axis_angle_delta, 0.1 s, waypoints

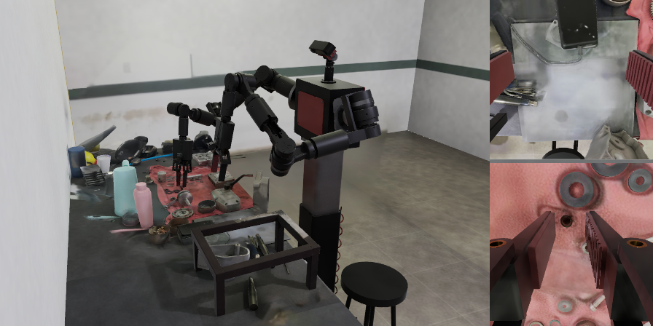R 563 -256 35, 11 12 -99, 71 -71 0, 25. L 521 234 249, 16 0 -99, 0 -100 0, 86. Camera 937 1676 851, -32 -88 -34, -94 34 0

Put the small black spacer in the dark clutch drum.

right position: 0.0 0.1 -1.3; rotation: -0.84 0.48 -0.25 0.6; gripper: 2.5
left position: 0.0 0.0 0.0; rotation: 0.41 0.91 0.07 0.2
